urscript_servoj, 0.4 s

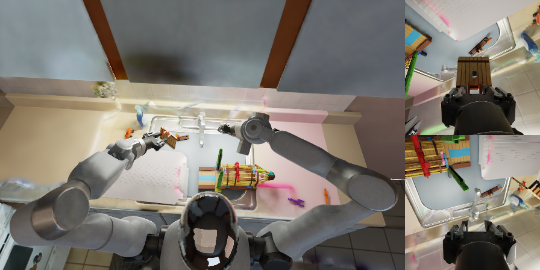R joints -95 -54 78 113 11 17 -40, 486 -51 321, 48 36 -80, 0 91 41, 38. L joints 65 71 -11 -133 51 9 -17, 459 217 288, 68 -36 -64, 55 83 12, 34. Camera -95 11 1228, 52 3 -85, 6 -100 1
servoj([-1.6620, -0.9407, 1.3665, 1.9718, 0.1890, 0.2891, -0.6950]) # right
rq_move(159) # right
servoj([1.1303, 1.2357, -0.1956, -2.3139, 0.8872, 0.1518, -0.2929]) # left
rq_move(170) # left

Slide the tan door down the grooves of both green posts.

servoj([1.1169, 1.1825, -0.2239, -2.2992, 0.9766, 0.1692, -0.3950]) # left
rq_move(255) # left
